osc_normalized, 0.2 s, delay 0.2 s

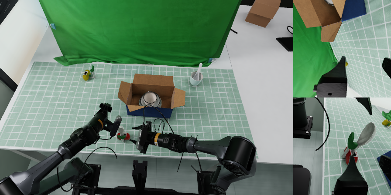R 173 84 108, 29 81 -51, 94 -13 32, 50. L 253 225 163, 75 -4 -67, -61 35 -71, 73. Camera -121 29 938, 52 1 -85, 6 -100 3

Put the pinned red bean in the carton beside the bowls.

[-0.038, 0.054, 0.002, -0.175, 0.278, 0.038, 0.42, 0.189, 0.158, -0.084, -0.271, -0.016, 0.280, -0.74]
